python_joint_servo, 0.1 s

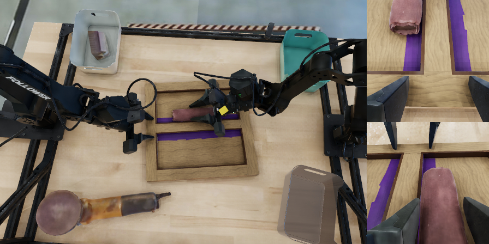R joints -12 118 40 51 -18 -8, 47 2 39, -11 89 -43, 99 12 -1, 38. L joints -6 84 20 20 -9 -10, -8 134 35, 9 -71 -70, -99 -13 0, 55. Camera -276 25 795, 36 1 -93, 6 -100 1
right.servo_j([-0.212, 2.061, 0.691, 0.898, -0.306, -0.143])
right.gripper.move(0.038)
left.servo_j([-0.097, 1.475, 0.345, 0.353, -0.164, -0.173])
left.gripper.move(0.055)

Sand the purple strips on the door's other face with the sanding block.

right.servo_j([-0.191, 2.091, 0.756, 0.870, -0.285, -0.130])
right.gripper.move(0.000)
left.servo_j([-0.089, 1.475, 0.357, 0.321, -0.151, -0.169])
left.gripper.move(0.056)
